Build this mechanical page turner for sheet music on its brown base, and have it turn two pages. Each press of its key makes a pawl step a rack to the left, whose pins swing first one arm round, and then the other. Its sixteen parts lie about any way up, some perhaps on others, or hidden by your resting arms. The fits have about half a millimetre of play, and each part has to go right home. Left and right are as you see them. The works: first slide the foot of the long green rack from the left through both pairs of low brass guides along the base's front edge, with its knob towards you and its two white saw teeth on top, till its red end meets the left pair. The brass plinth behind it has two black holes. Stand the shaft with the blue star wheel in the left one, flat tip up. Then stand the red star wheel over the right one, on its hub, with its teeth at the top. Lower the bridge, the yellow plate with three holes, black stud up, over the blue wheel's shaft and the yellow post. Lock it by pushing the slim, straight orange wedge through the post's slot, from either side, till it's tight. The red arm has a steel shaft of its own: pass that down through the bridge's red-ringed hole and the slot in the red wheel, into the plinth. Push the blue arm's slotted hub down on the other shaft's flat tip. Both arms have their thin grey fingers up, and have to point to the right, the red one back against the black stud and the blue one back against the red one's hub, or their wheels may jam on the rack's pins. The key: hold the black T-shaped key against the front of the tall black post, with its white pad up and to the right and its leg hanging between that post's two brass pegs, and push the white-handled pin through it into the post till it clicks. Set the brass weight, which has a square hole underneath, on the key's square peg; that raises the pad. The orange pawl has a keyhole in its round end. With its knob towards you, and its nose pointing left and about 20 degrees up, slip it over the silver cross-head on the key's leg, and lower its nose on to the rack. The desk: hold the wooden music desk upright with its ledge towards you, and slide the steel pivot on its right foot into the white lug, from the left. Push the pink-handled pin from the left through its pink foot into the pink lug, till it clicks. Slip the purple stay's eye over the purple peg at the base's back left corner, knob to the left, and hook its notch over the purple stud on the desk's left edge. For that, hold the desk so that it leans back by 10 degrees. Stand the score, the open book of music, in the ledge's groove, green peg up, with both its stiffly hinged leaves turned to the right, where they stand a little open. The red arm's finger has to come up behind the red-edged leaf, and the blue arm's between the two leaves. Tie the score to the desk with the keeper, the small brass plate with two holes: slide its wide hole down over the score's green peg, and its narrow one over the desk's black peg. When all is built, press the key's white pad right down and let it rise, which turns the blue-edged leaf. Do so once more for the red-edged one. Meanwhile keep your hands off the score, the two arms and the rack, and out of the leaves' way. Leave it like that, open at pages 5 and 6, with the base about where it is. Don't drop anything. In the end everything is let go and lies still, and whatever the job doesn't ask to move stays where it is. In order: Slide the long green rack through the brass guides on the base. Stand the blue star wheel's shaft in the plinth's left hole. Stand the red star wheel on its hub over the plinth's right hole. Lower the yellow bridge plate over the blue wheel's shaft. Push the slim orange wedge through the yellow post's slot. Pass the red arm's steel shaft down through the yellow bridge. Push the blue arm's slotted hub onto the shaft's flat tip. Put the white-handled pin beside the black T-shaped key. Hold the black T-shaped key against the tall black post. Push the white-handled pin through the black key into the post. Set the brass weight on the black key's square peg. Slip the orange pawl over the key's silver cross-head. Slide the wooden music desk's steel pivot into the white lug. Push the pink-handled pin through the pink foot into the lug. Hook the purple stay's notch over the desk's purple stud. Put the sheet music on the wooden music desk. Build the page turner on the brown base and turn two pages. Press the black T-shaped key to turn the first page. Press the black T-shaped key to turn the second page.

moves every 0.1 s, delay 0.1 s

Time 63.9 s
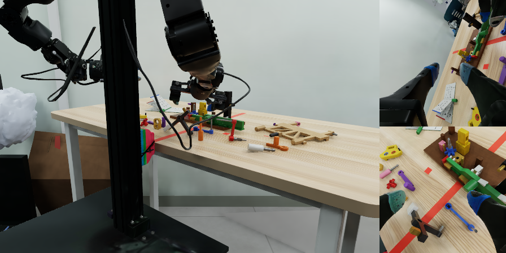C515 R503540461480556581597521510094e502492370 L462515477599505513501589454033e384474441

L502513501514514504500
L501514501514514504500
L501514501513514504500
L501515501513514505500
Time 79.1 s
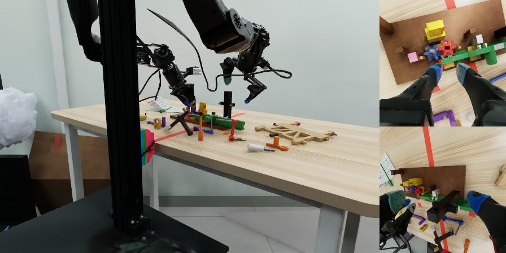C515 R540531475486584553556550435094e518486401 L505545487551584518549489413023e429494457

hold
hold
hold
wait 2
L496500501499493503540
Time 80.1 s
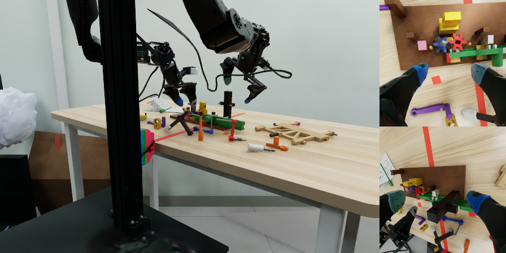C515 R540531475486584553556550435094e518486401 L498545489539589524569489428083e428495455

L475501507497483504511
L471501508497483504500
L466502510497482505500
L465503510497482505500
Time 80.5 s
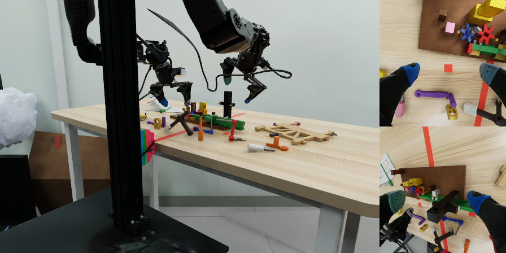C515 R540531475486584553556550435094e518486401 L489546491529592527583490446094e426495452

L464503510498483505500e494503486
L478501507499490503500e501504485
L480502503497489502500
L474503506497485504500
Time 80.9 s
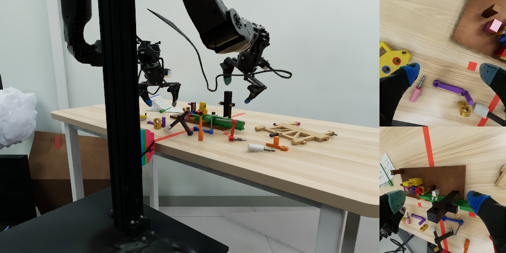C515 R540531475486584553556550435094e518486401 L476547495517594529593494464094e423496449

L478503506499489504500
L478502507499489503500e504502490
L473503507497486504500e507503488
L482502504497489502500
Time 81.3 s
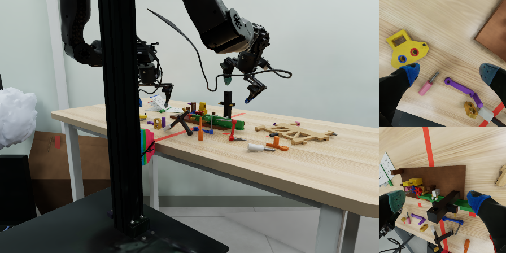C515 R540531475486584553556550435094e518486401 L466548498507596529598499482094e422496447

L485502504498490502500
L483503503498488503500
L481504504498489504500e510502494
L485504503498490504500e514502493
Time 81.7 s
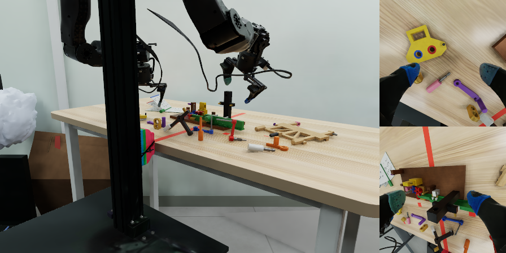C515 R540531475486584553556550435094e518486401 L459548500499596527600502497094e424497445

L491503501497490502500
L493502502498491502500
L494500504499493502500
L496501502499495501500e514501496
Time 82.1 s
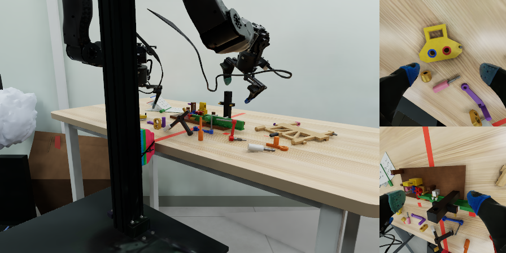C515 R540531475486584553556550435094e518486401 L453549500491597522599507511094e428497444

L496501503499493502500e519501495
L498502501498489501500
L496502503498488502500
L498501502498493502500
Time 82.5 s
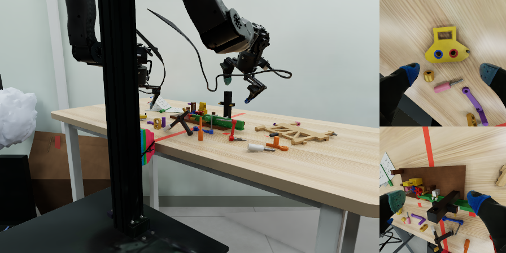C515 R540531475486584553556550435094e518486401 L450550501485597519596510524094e432497443

Le512499498
L502500501e511500496
L504501500
L502500501
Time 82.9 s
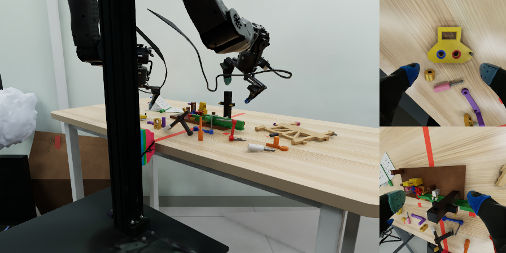C515 R540531475486584553556550435094e518486401 L450550501484597517596511526094e435497443

L502499501
L502499501
hold
hold
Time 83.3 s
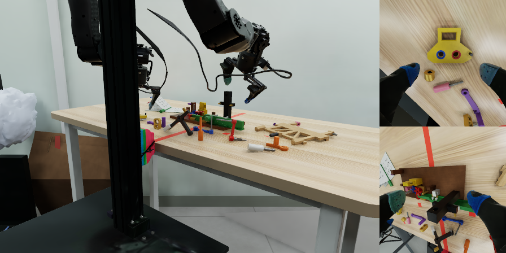C515 R540531475486584553556550435094e518486401 L450550501484597517596511526094e435497443

hold
hold
L499506501
L499511501
L499512500500500499500
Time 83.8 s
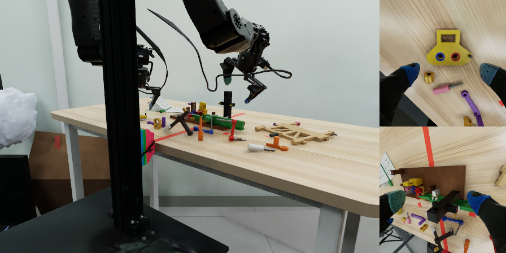C515 R540531475486584553556550435094e518486401 L450551502483597519596512526094e435497443

L500507499
L499506499
L499507499e507499499
L499509499e507499499
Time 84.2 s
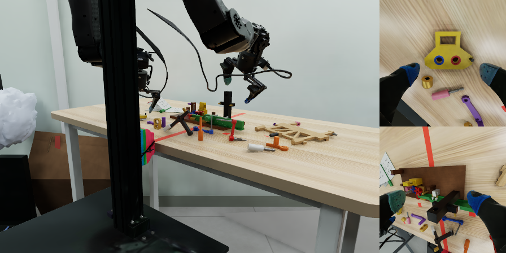C515 R540531475486584553556550435094e518486401 L450555502484597519596511526094e436497443

L500508501
L499507501
L499504500
L499502500499500499460
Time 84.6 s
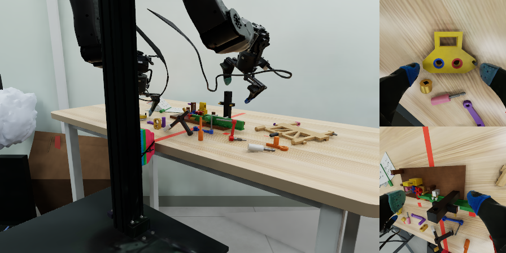C515 R540531475486584553556550435094e518486401 L450557502484597519596511526094e437497443

L500500501499499499460
L500500501500499500460
L499500501500500500460
L499500500500500500460
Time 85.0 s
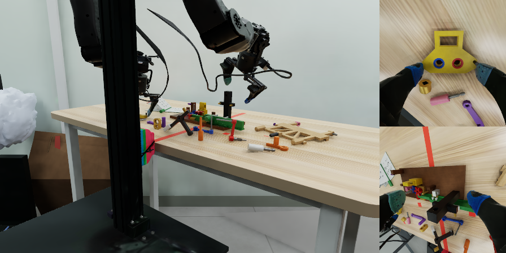C515 R540531475486584553556550435094e519486402 L450557502484597518596511526081e438497444

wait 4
R500490501498501507500 L506496499500508499490
R500480502495502513500 L513492498500516498490
R503475505495503513500 L523488496501519498490
R503476505496503513500 L529486494501519498490
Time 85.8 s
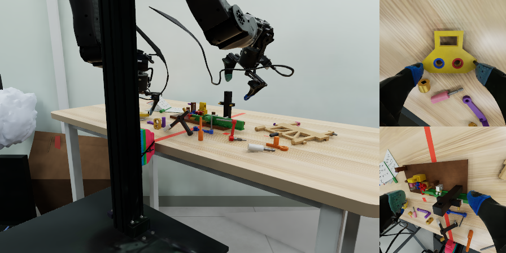C515 R540525475476585548549553431094e521483405 L455555502490597520599508510081e437497443

R501487503498502508500 L533485493501518498490
R502495502 L535486493501516498490e500499505
L530488495501513499490e498499508
Re505497496 L529487497501512499490
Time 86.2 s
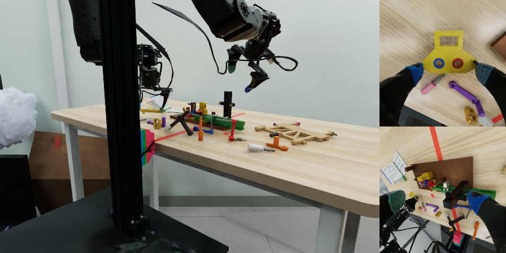C515 R541522476472584547545555429094e523480408 L466551499496598522599507489081e437497443

Re506497496 L533486497501513498490
R502502497 L535486496501513498490
R503500499 L536487494501513499490
L536488494501514499490e508495515
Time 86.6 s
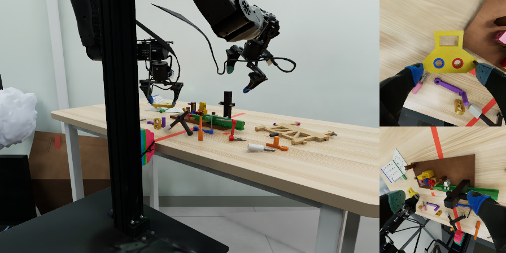C515 R540522477470583546544555429094e524479407 L478546498502597523596505473081e440496446

L536488493500514498490e506495517
L532488496501514499490
L532489496501514499490
Re506496496 L530491494501512499490
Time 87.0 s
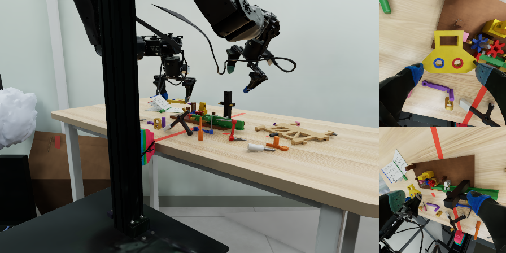C515 R540522477471583547544555429094e525479407 L491541496508597523589504455081e443494451

Re506496496 L527493494500512499490e507493515
R502501498 L522495496500511499490e503493517
L516495502503509500490
L513497500502508499490
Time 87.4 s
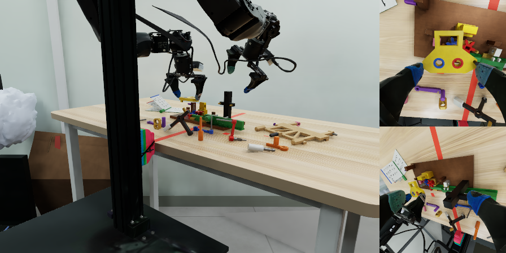C515 R540522476471584547544555429094e526478406 L501539493513597521581502441081e447491456

L510498499500506499490
L510499498500505499490e500495512
L511499498501505499490e499494514
L507500502502505500490
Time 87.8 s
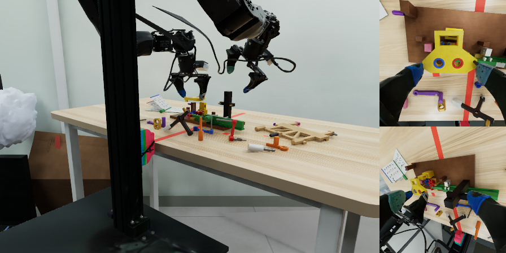C515 R540522477471583547544555429094e526478406 L505539492516597519575501434081e448489459

L507500502501505500490
L508500500501505500490
L507500499501503499490
L506499498e499496507
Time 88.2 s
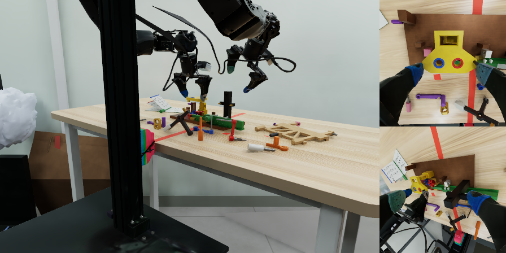C515 R540522477471583547544555429094e526478406 L507539493517597520572502431081e448488461

L503499499e498497507
L500499504
L501499502
L501499502
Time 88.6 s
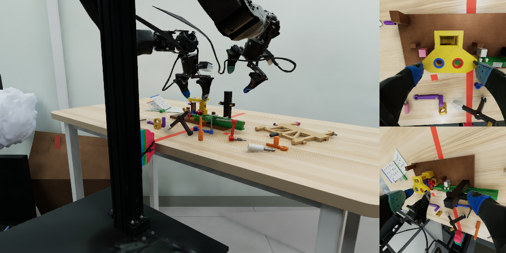C515 R540522477471583547544555429094e526478406 L508539492518597519570501429081e448488462

hold
hold
hold
hold
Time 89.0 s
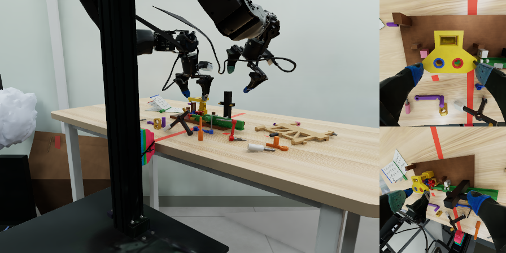C515 R540522477471583547544555429094e526478406 L508539492518596520571501429081e448488462

hold
L499502500
L499505499501501500490
L499505498
L498506498
L498508497e496499504
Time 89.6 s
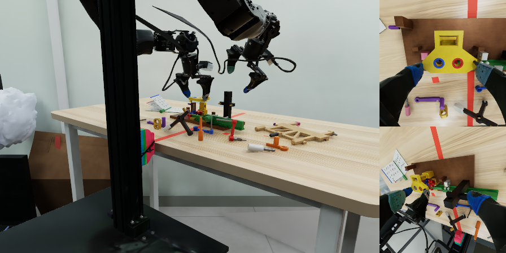C515 R540522477471583547544555429094e526478406 L508539493519596521571502429081e448487462

L498509497e496499505
L497507500
L497507501
L498509499
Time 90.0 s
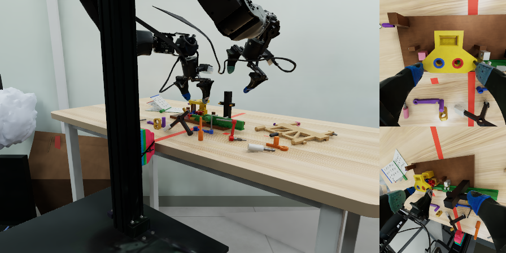C515 R540522477471583547544555429094e526478406 L508542492519596520570501429081e448487463

L500500500
L500500500
hold
L499501499
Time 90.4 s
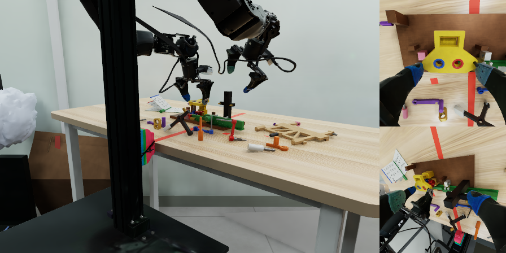C515 R540522477471583547544555429094e526478406 L508543492518596520571501429081e448487463

hold
L500499499
L499498499
L500498498497501502490
L500498497495500504490
L500497498494500505490
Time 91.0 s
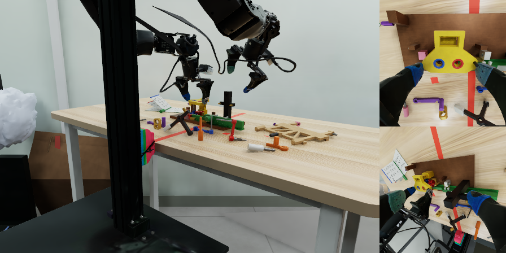C515 R540522477471583547544555429094e526478406 L508542492517597519571502429081e449486464

L500498497494500506490e510488510
L500499499497500504490e506491508
L499500501
L498501499
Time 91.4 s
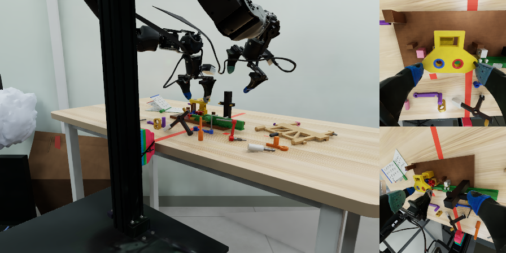C515 R540522477471583547544555429094e526478406 L509541491512598513571500429081e452483466

L498501499
hold
hold
hold
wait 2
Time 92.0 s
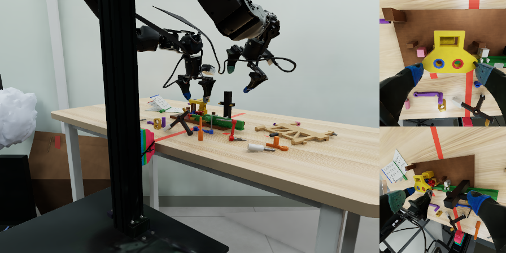C515 R540522477471583547544555429094e526478406 L508541491511599512571501429081e452483466

L498501501
L495501504500499501490
L496501504
L498501502
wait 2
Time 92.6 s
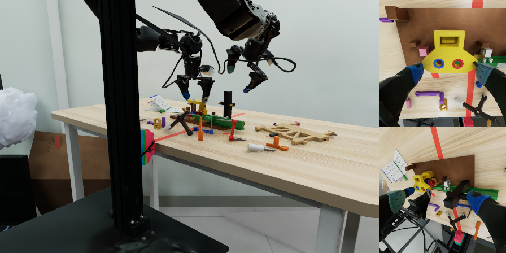C515 R540522477471583547544555429094e526478406 L507541492510599512571502430081e452483467

L502500499
L503501498
L502503498
L501504498
L497503499
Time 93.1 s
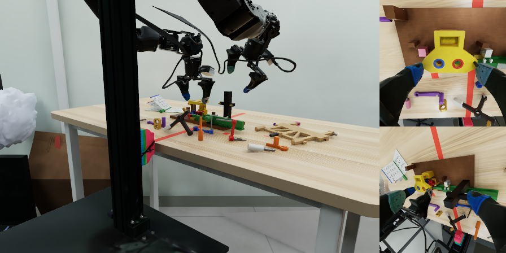C515 R540522477471583547544555429094e526478406 L507542492510599513571502430081e452483466

L494502499e492500506
L497502498e494499506
L500501499
L502501500
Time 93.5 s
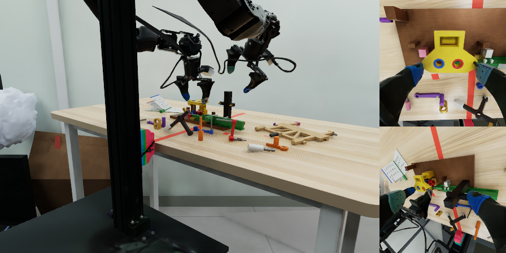C515 R540522477471583547544555429094e526478406 L507542492511598514571502429081e451483468

L503501501
L499501501
L495501501
L494501500
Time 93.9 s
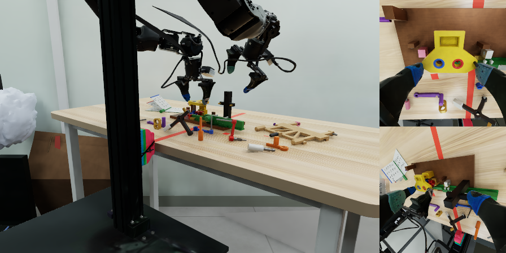C515 R540522477471583547544555429094e526478406 L508543492510599513571502430081e452482468

L494502499
L497503499
L500504499
L501503499e501497504
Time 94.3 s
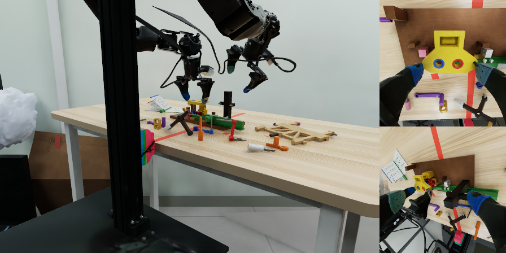C515 R540522477471583547544555429094e526478406 L507542492511598513571501430081e451482468

L499502499e499497505
L498501499
hold
hold
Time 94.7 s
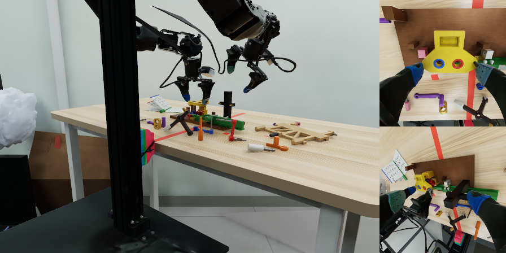C515 R540522477471583547544555429094e526478406 L508543492511598514571502429081e451482469

L498501499
hold
hold
hold
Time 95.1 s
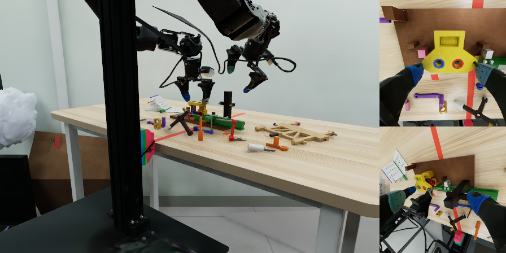C515 R540522477471583547544555429094e526478406 L508543492511598513571502430081e451481469

L500502500
L500503500
L500505500499500501490
L500507499
L499509499
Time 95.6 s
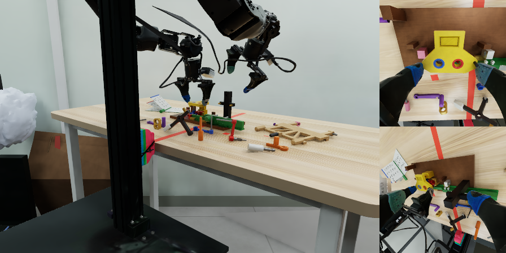C515 R540522477471583547544555429094e526478406 L508544492510599512571502430081e452481469

L499506499
L499507499
L499509498
L499508499
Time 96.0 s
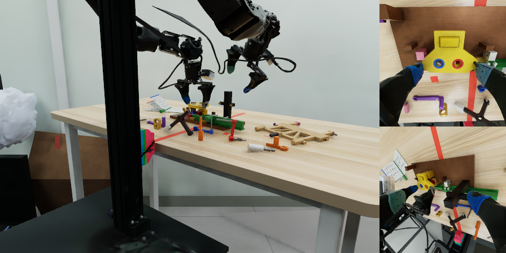C515 R540522477471583547544555429094e526478406 L508546492510599513571502429081e453481468

L499508499
L499510499
L499509499
L498505499
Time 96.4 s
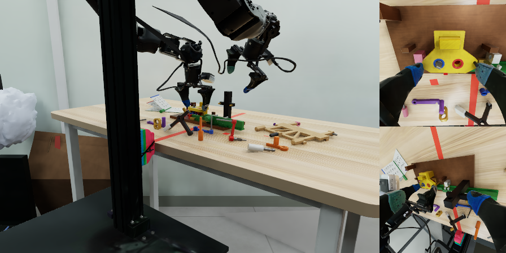C515 R540522477471583547544555429094e526478406 L508549492510599512571501430081e454481467

L498504499
L499504498
L499504498
L498504499
L498504499
L499504498
L499504498
L499502499
L499500500
L500500499500501500514
L500501499500500500506
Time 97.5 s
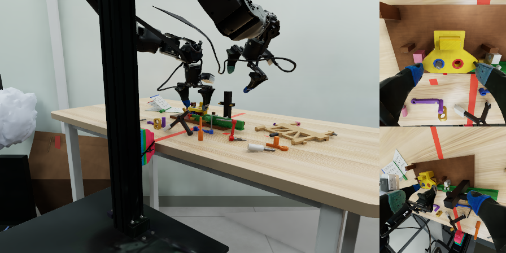C515 R540522477471583547544555429094e526478406 L508549492510599512571501430081e454481467

L500501500
hold
L502500500
hold
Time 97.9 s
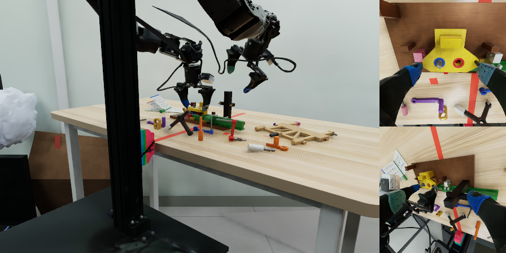C515 R540522477471583547544555429094e526478406 L507549492509599511571502430087e454481467

hold
L500494499
L500488498
L499482499
L498479499
R491505488497500496460 L493483502
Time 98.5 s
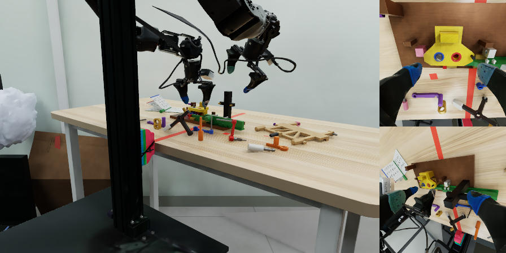C515 R540522477471583547544555429094e526479404 L507543491509599511572501431087e451482469

R482509477494500492460 L489487504
R476513471493498491460 L484490505
R483508482496498494460 L490493503
R484506482497498494473 L490494504
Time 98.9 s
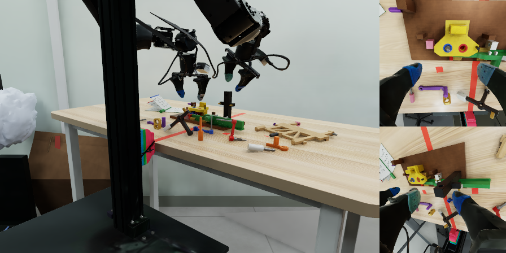C515 R534525469479589541548546425040e524483397 L502539492509599511572501430087e446482472

R481508475496499492489 L486492505
R475511470494499492500 L482491506e480496511
R482508481496498496500 L489494503e487495509
R483506482497498495500 L493495503
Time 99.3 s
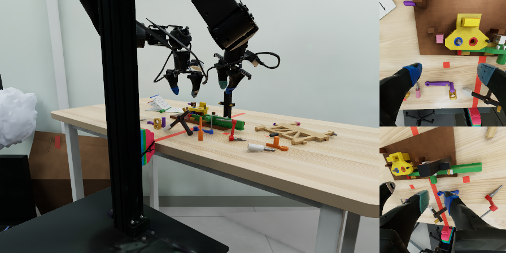C515 R528528460487593535552536423021e521486388 L497537494509599511572502431087e440481474

R482507475496499492500 L494493504
R474510470494498493500 L491492505
R479506483497500498500 L494495503
R481505484498500497500 L499497500
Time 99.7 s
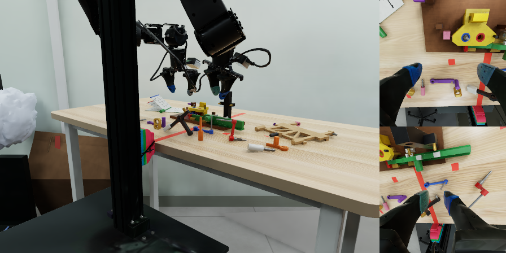C515 R520532449496596527557525422021e513491381 L494535495509599512571503430087e437481476

R482507478496500492500
R472510472494499494500
R479506483497499498500
R483507486497500496500e474504492
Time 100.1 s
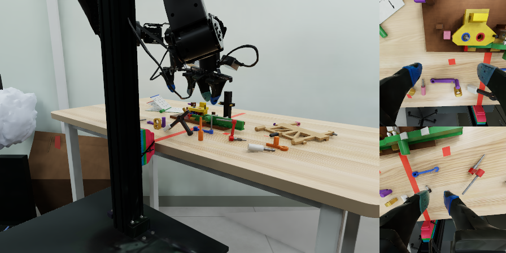C515 R515534441506597522560514421021e504493376 L494535495509599512571502430087e437480476

R486508485496500492500e471504492 Le498495505
R480510483495499496500 Le498494506
R485508486496499496500 L501499504
R489506490497499496500e476501496 L501499502
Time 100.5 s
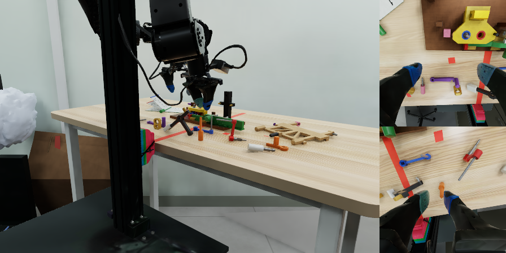C515 R511537435516597516560503420021e495494372 L493535495508599511572502430087e436479477

R490507494e475501499
R493507496499500500500
R497507496
R496507496499501499500e480499501
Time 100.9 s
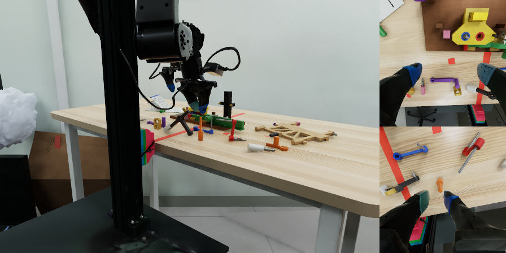C515 R508540433520597515561500421021e488494371 L494534495509599511571502430087e436479477

R496507496e475499503
R495508496499501500500
R497506496
R497503498
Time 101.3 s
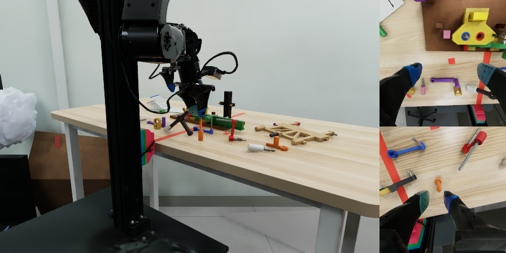C515 R507543431521597513561498421021e482494371 L494534495509599511571502430087e436479477

R498501499e491500503
Re491500503
R498501499
hold
